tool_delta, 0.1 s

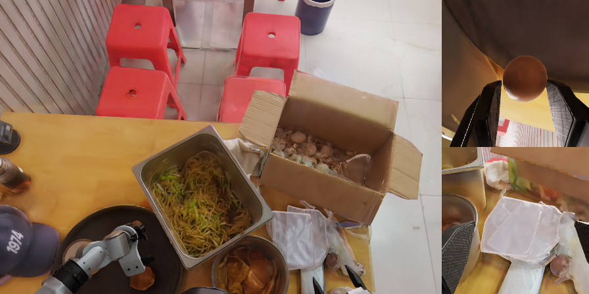R 276 923 94, -32 26 91, 95 5 31, 82. L -213 980 205, 4 92 39, -95 16 -27, 36. Camera 1092, 1 91 42, 100 -1 0

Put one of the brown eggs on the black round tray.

R500500500 L496526552500498509496
